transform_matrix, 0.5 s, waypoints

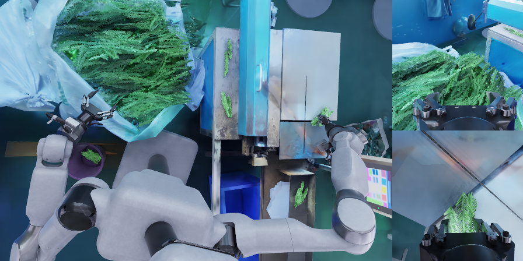R 556 -671 783, 45 -23 -87, 46 89 0, 43. L 297 329 768, 77 -20 -60, -27 -96 -3, 88. Camera 278 97 1717, 1 -18 -98, 33 -93 18
right matrix: -0.769 0.456 0.448 0.556 0.395 0.890 -0.227 -0.671 -0.502 0.002 -0.865 0.783; gripper: 0.043
left matrix: 0.571 -0.272 0.775 0.297 -0.183 -0.962 -0.203 0.329 0.801 -0.026 -0.599 0.768; gripper: 0.088

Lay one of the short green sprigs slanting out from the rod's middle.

right matrix: -0.772 0.453 0.446 0.553 0.393 0.891 -0.227 -0.666 -0.500 0.000 -0.866 0.765; gripper: 0.000
